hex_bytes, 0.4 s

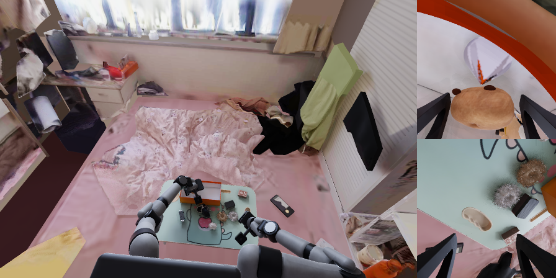R 213 1064 451, -14 91 40, -72 -37 59, 60. L -73 1175 712, 2 96 29, -93 13 -35, 71. Camera 1197, 1 71 71, 100 -2 0

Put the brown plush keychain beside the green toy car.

8008008008008008005098277FF81980B812802676
